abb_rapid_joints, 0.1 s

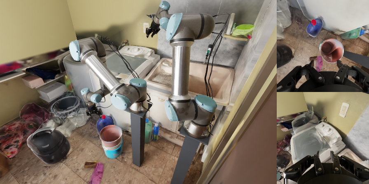R joints 124 -68 68 -126 -75 162, 534 397 1191, 32 52 -79, 84 -54 -2, 46. L joints 174 -35 125 -171 -92 -120, -84 625 530, 2 -16 -99, 42 -90 16, 87. Camera -656 -177 1442, 71 42 -56, 51 -86 0
T_ROB_R: MoveAbsJ [124.4,-67.9,68.4,-125.7,-75.4,162.0], vmax, fine, tool0;
T_ROB_R: g_MoveTo 46.3;
T_ROB_L: MoveAbsJ [174.4,-35.2,125.0,-170.6,-91.9,-120.0], vmax, fine, tool0;
T_ROB_L: g_MoveTo 87.4;

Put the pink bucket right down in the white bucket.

T_ROB_L: MoveAbsJ [174.4,-38.9,127.0,-168.9,-91.9,-119.9], vmax, fine, tool0;
T_ROB_L: g_MoveTo 87.6;
